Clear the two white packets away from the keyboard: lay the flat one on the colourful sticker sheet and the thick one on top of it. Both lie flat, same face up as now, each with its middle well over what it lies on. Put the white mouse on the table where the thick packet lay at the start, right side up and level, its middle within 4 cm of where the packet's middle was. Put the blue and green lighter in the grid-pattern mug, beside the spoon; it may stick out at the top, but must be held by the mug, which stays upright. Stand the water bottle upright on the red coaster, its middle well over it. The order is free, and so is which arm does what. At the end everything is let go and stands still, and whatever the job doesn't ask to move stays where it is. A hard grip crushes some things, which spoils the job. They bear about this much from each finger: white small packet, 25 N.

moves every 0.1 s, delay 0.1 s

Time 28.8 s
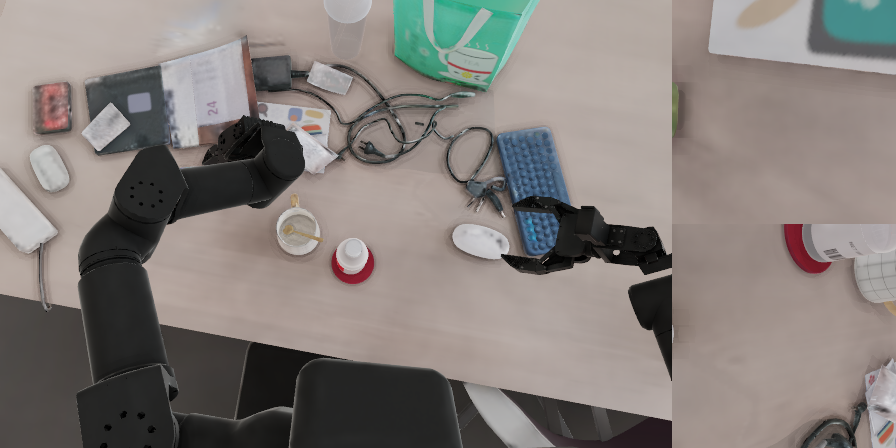C578 R580761305424561522528500596096e626692208 L431785341443582499503500400030e430687292

L501500500500500500488
L501487499500500499488
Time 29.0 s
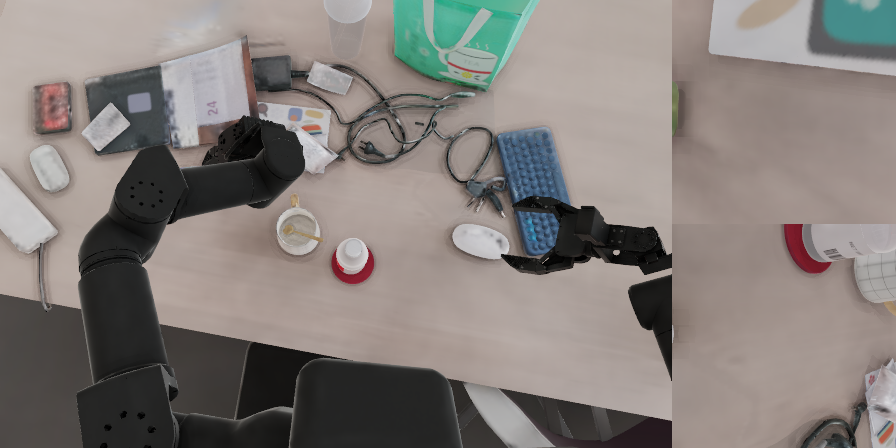C578 R580761305424561522528500596096e626692208 L431785341443582499503501400027e429687292

L502474499500500499494
L510464493501496490494
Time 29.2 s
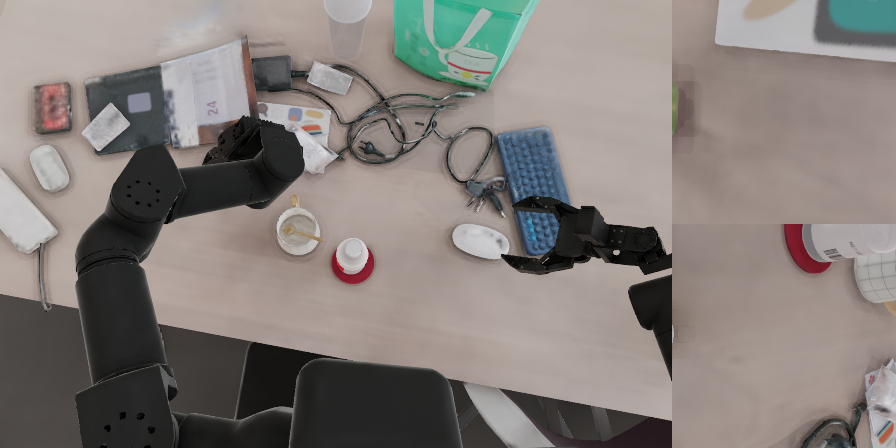C578 R580761305424561522528500596096e626692208 L431781340444583498504500400027e427684292

L519462483502493481494
L525463475504490475504e444489477
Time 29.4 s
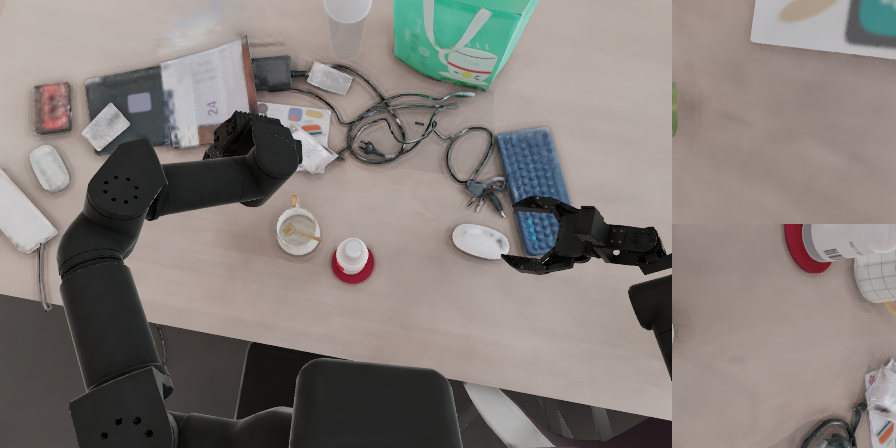C578 R580761305424561522528500596096e626692208 L434774336455589495509499400027e419680290

L531466471506489472500e445502468
L531470466506488470500
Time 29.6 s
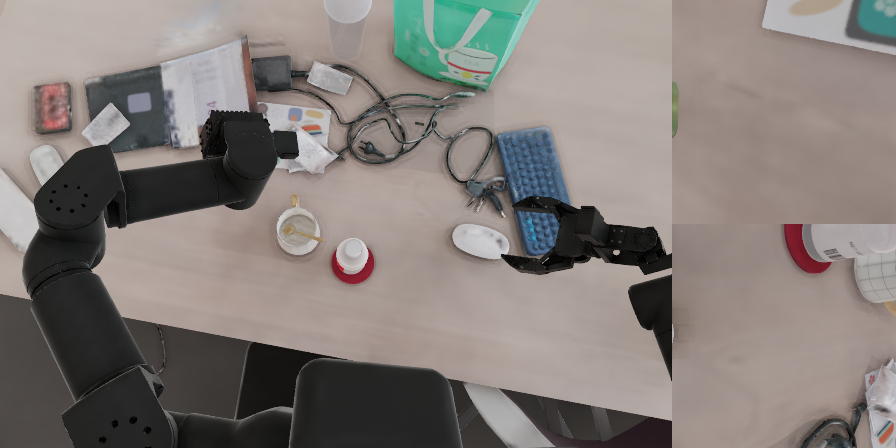C578 R580761305424561522528500596096e626692208 L440767330473596496518501402027e408679284

L530469467507488471500
L529468468509488472500
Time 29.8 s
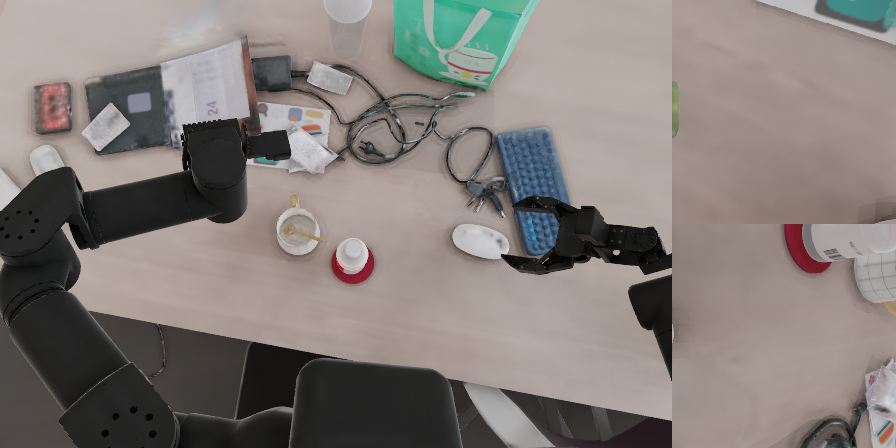C578 R580761305424561522528500596096e626692208 L446761324494600499526501404027e398683276

L527470467509491469500
L515482478506493480500e477521455
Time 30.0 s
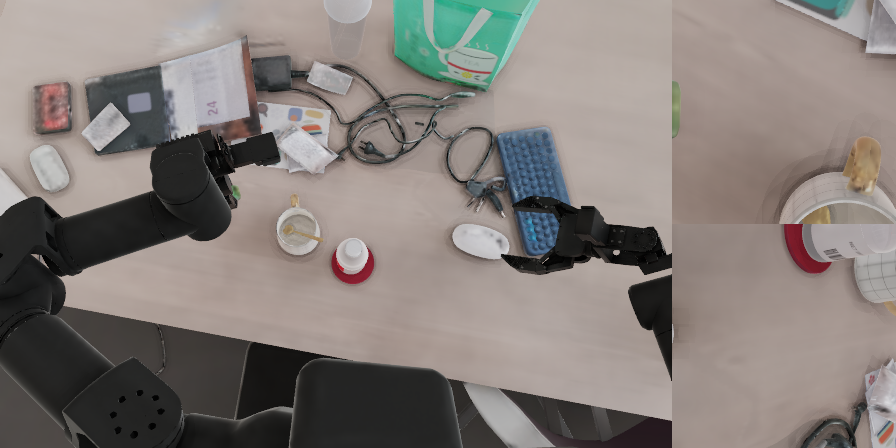C578 R580761305424561522528500596096e626692208 L451756318512599504531500405027e392687266

L505489487504495491500e484494480
L500494496502496500500
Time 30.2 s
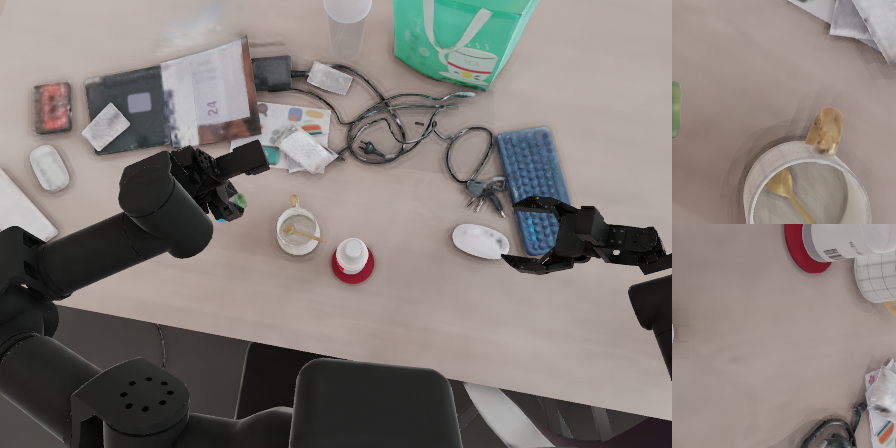C578 R580761305424561522528500596096e626692208 L453755314520598506535499406027e389688262

L508484489507493491500
L514474477512488480500e465477443
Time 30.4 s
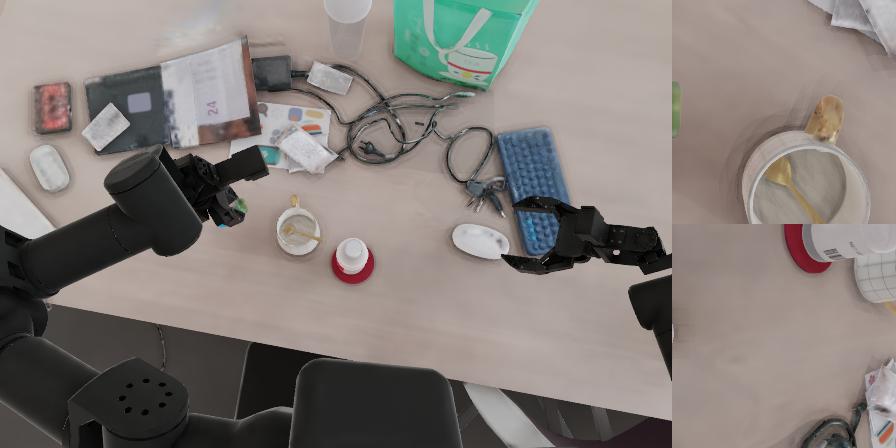C578 R580761305424561522528500596096e626692208 L454753314522597509537500407027e386685259

L513474460515485473500e460488399
L510472454517482470500e478517360
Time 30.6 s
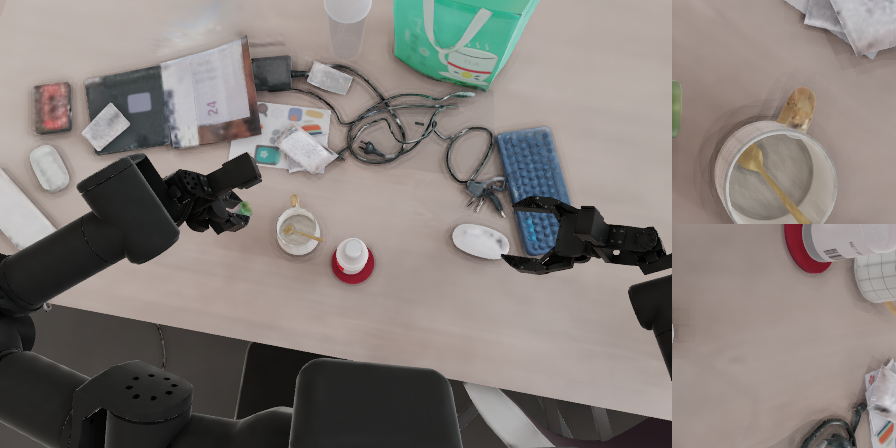C578 R580761305424561522528500596096e626692208 L457751310533593516542500409027e382686251

L505474446519482468500e498523325
L493475439521479468500e518509291
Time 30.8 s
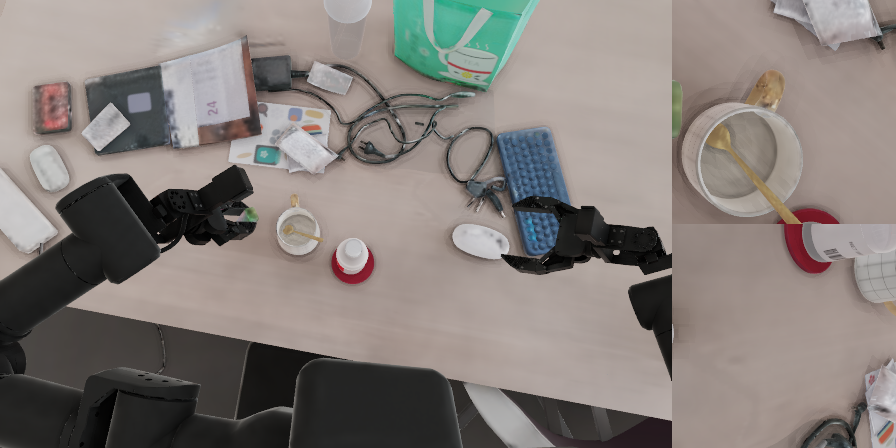C578 R580761305424561522528500596096e626692208 L464749306547586521543499410027e381691238

L472480440520477474500e530486289
L454485441518477481500e540461298
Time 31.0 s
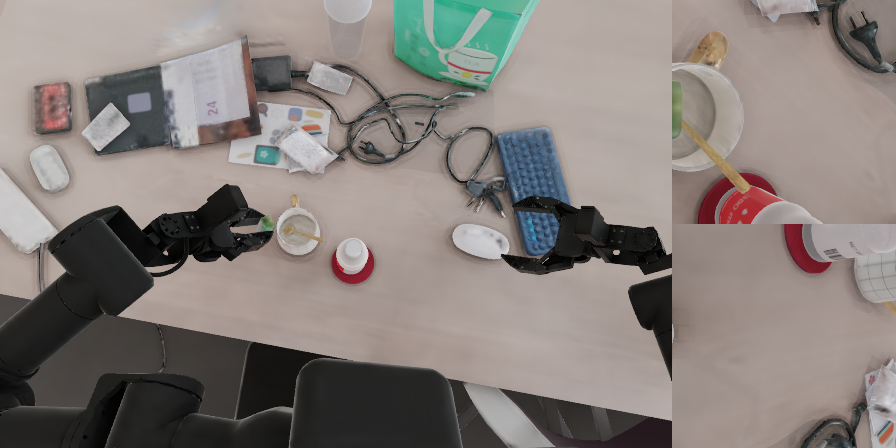C578 R580761305424561522528500596096e626692208 L470746301561574530548496412027e382696220

L446491450513481491500e535450340
L449496459507486500500e527448389
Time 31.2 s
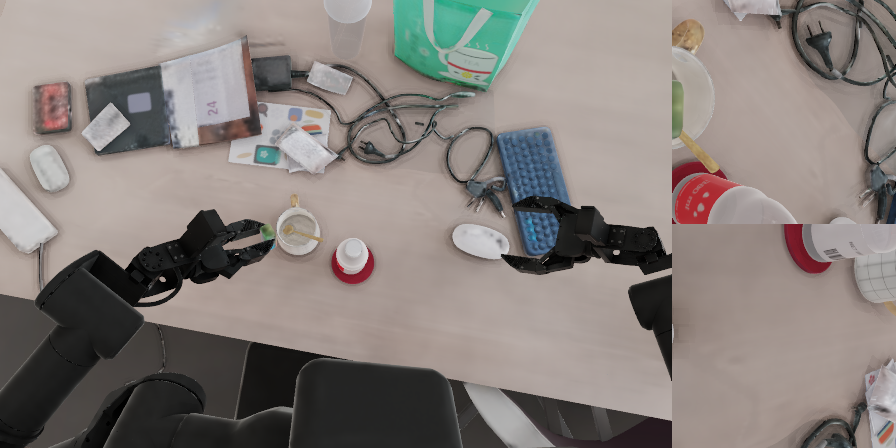C578 R580761305424561522528500596096e626692208 L465743296564564543557497418027e386693197

L466501471502493504500e516461441
L489502488
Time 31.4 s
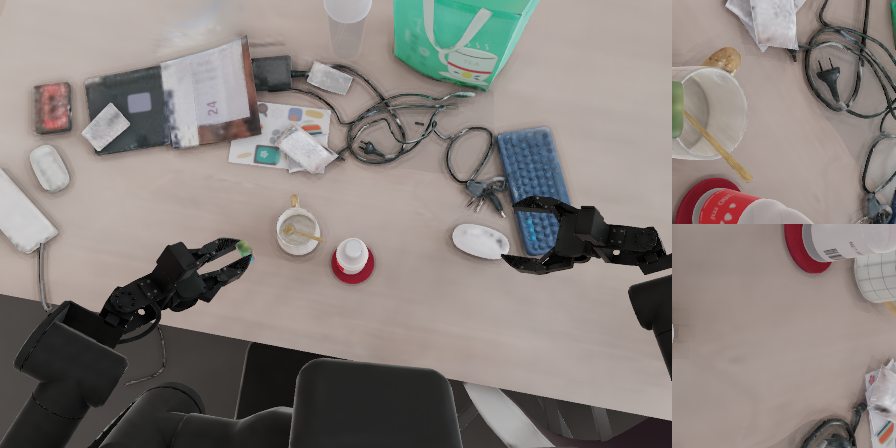C578 R580761305424561522528500596096e626692208 L457744289559565548562501422027e389687183

hold
L501498500
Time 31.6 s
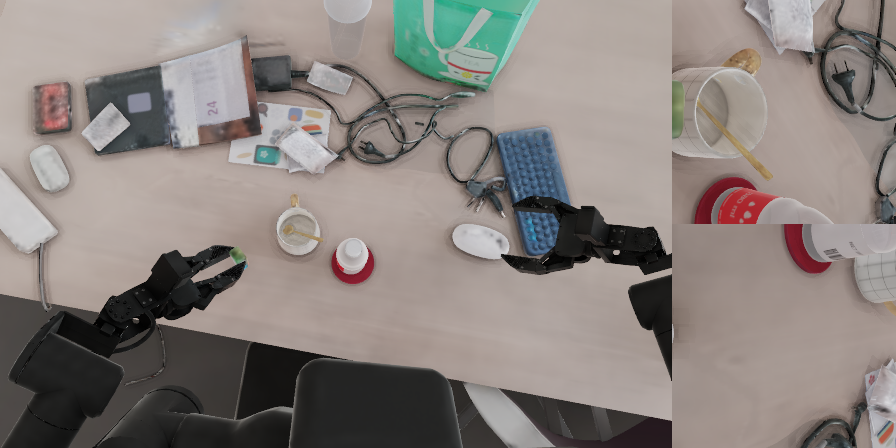C578 R580761305424561522528500596096e626692208 L457744289559565547562501422027e390685181

L501498500
L501498501
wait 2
L513501510
L525503520
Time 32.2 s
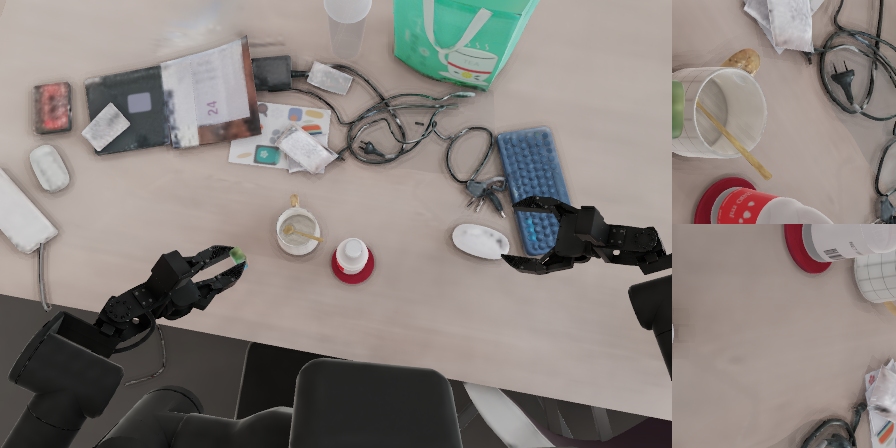C578 R580761305424561522528500596096e626692208 L458744290558566548563501422027e389687184

L538504527
L542505531
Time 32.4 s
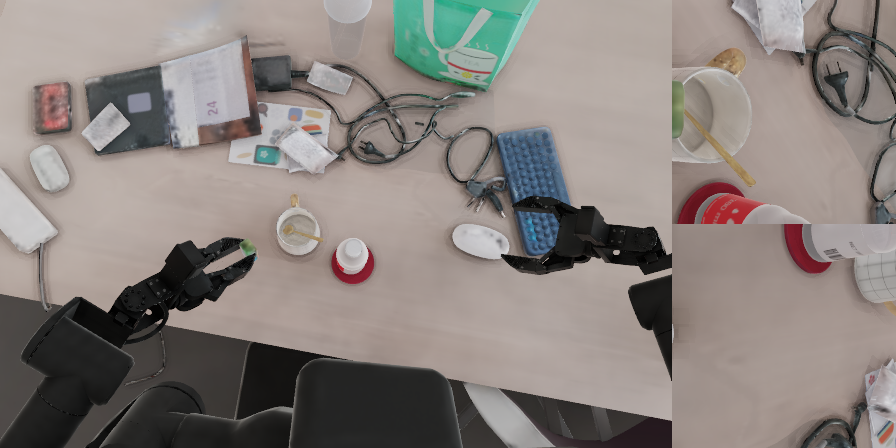C578 R580761305424561522528500596096e626692208 L465745295559565548563501422027e386693194

L540506530501501499500
L537506529
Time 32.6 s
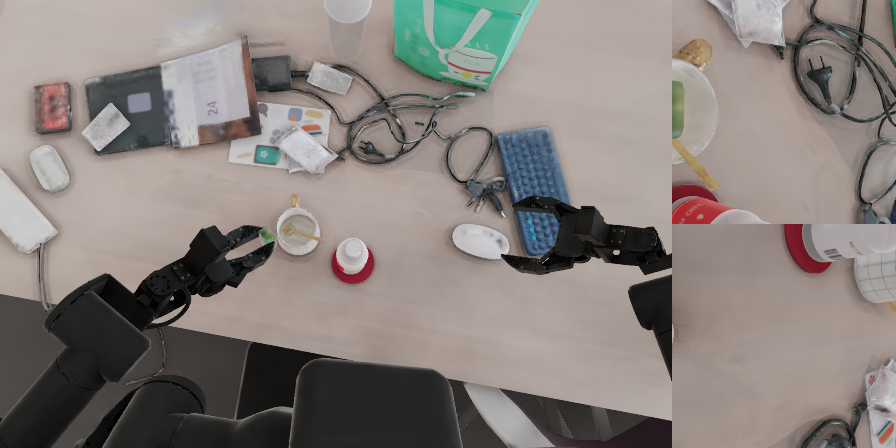C578 R580761305424561522528500596096e626692208 L473747301559565548562501422027e386700206

L525512518
L513516509
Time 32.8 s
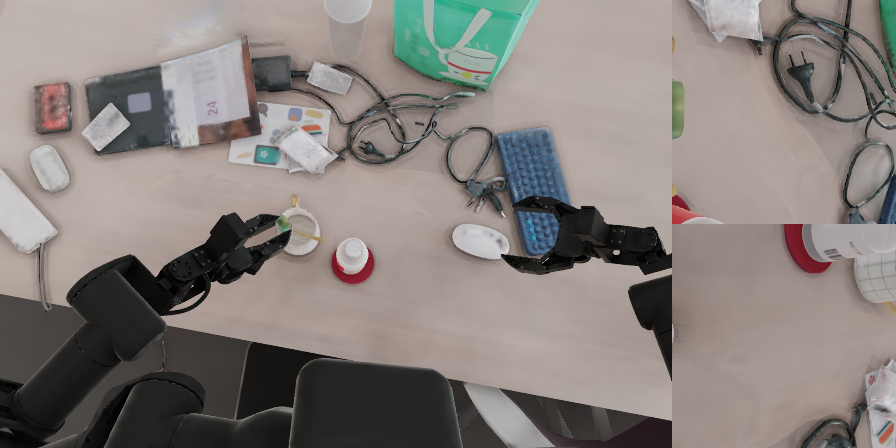C578 R580761305424561522528500596096e626692208 L479748305560564548562501422027e387704213

L503524498
L498527493
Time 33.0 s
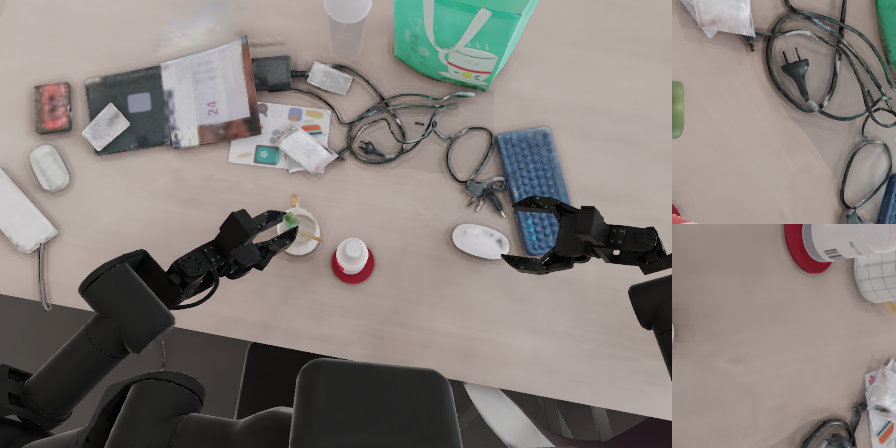C578 R580761305424561522528500596096e626692208 L479752306560563549562502422027e387705214

L498531491
L499532494
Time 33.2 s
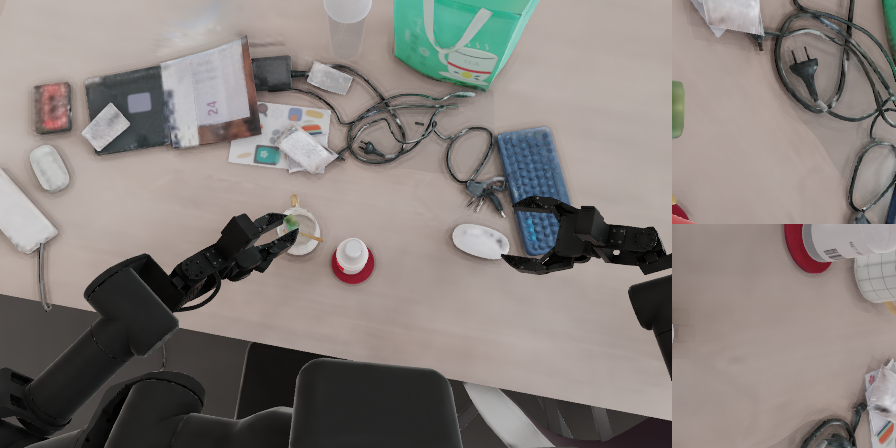C578 R580761305424561522528500596096e626692208 L479757305560564549562502422027e387704212

L500525496
L500518497
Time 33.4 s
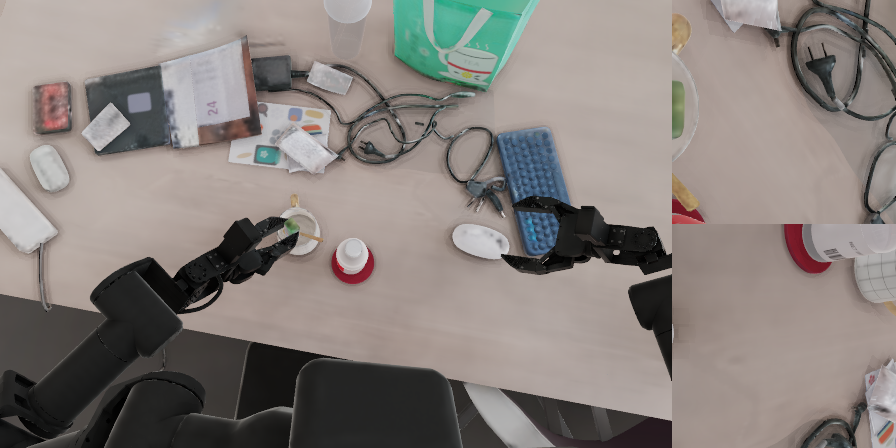C578 R580761305424561522528500596096e626692208 L479762304560564548562501422027e387704212

L500509499500500500514
L499504499500499500514
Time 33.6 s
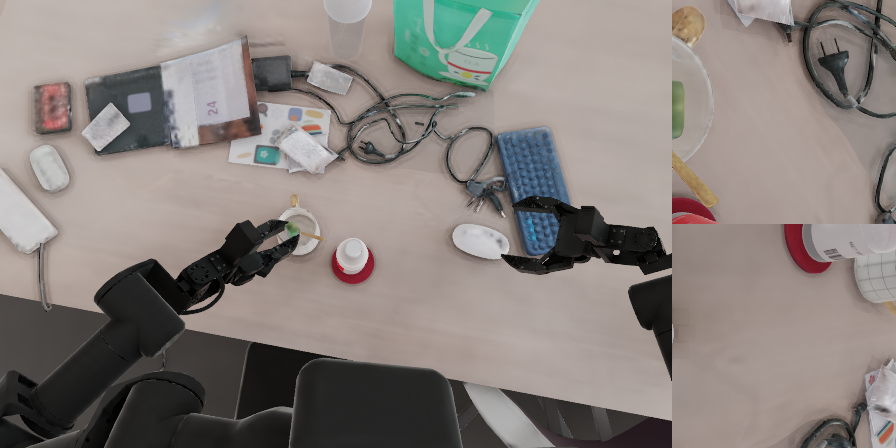C578 R580761305424561522528500596096e626692208 L479764305560564549562502422029e387705212

L499502498499499500511
L499502498499500500505
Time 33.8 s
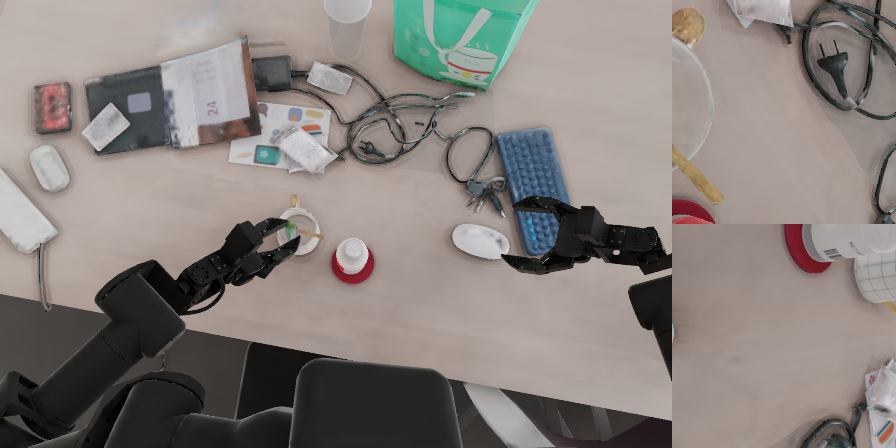C578 R580761305424561522528500596096e626692208 L479764304559564549562501422039e387705212

L500494500
L500487500
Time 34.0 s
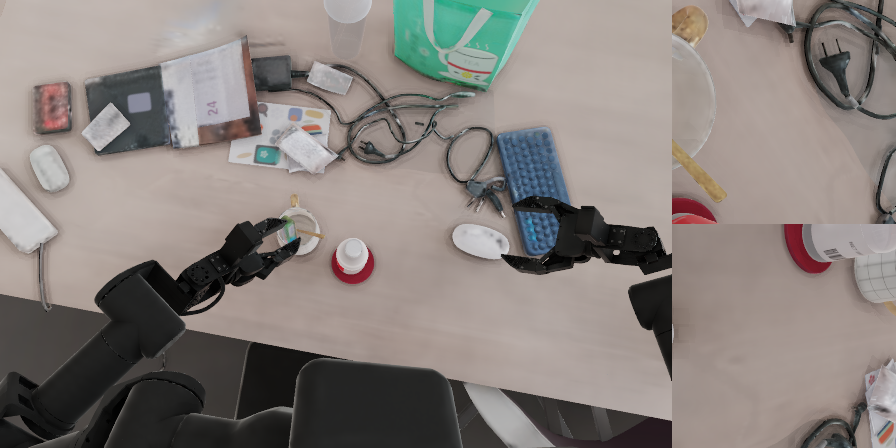C578 R580761305424561522528500596096e626692208 L479764304560564548562501422040e387705212

L497474497
L492466495
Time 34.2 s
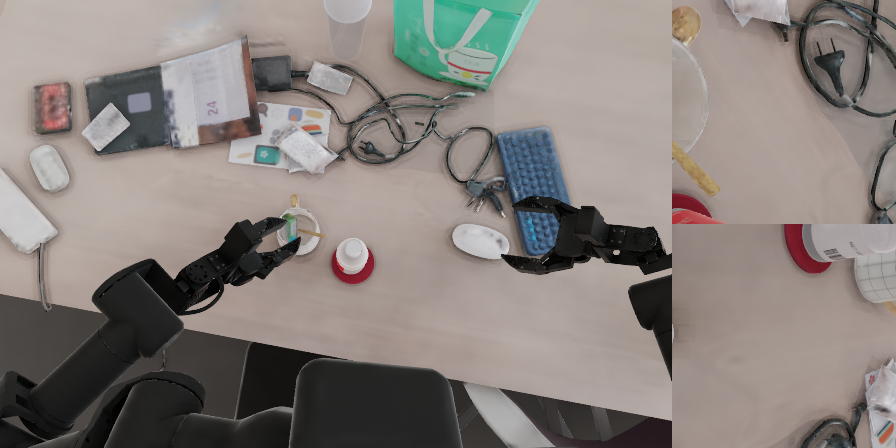C578 R580761305424561522528500596096e626692208 L479759304560564548562500422040e387704211

L485467490
L479472485
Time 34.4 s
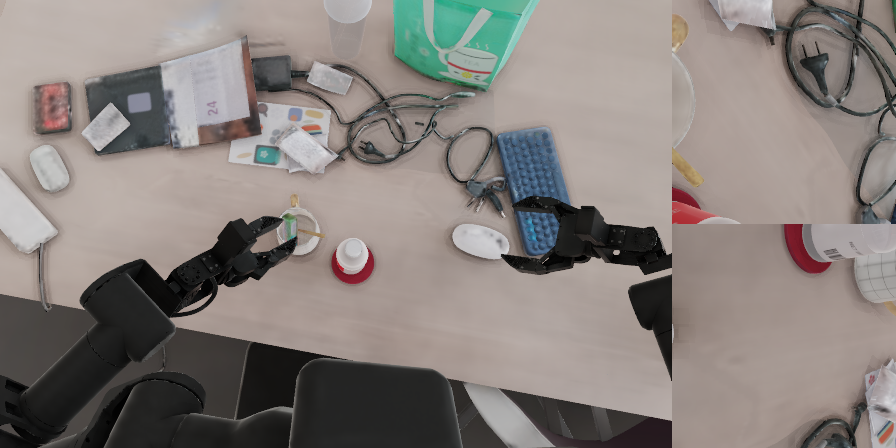C578 R580761305424561522528500596096e626692208 L477751302560564548562501421040e386701208

L480481484
L483486487
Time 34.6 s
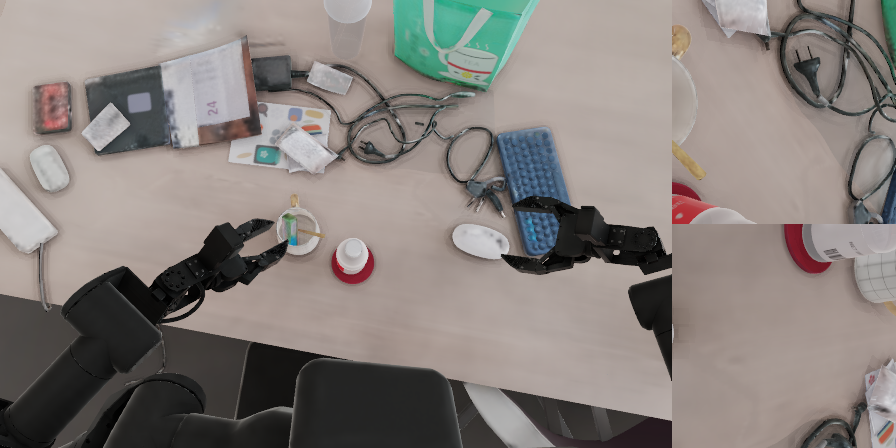C578 R580761305424561522528500596096e626692208 L472747299560564548562501421040e385698203

L491493493
L497499497e497493497
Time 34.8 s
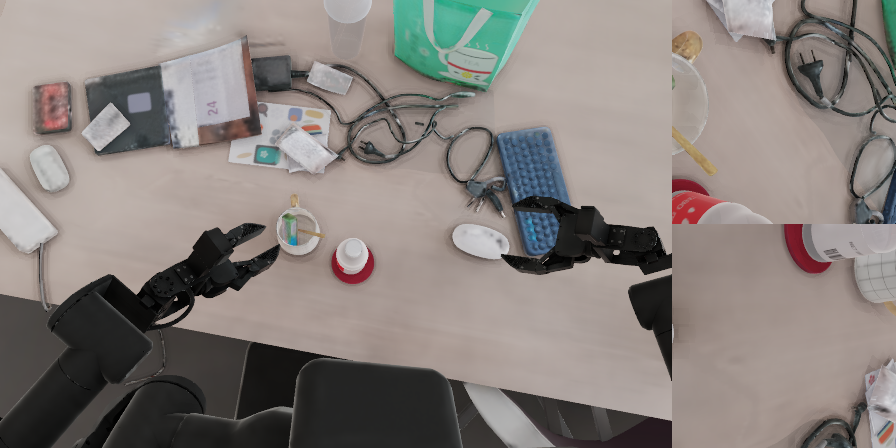C578 R580761305424561522528500596096e626692208 L470745297559564548562501422040e385696200

Le497495500
hold
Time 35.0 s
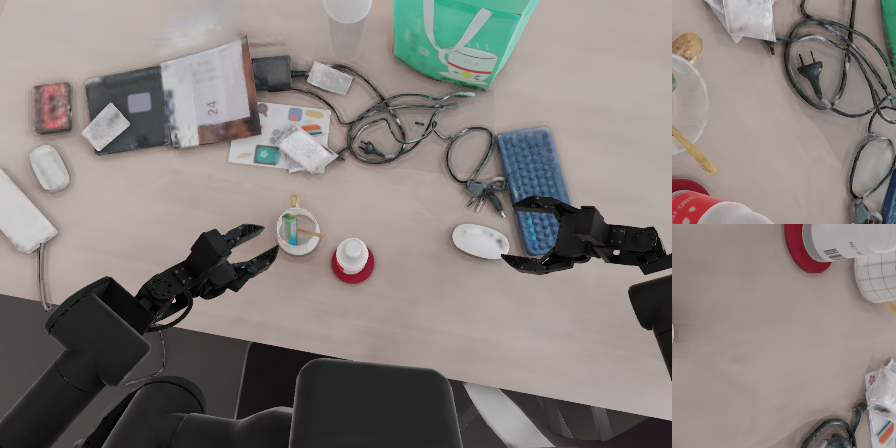C578 R580761305424561522528500596096e626692208 L471745297560564548562501422040e384695200

hold
hold
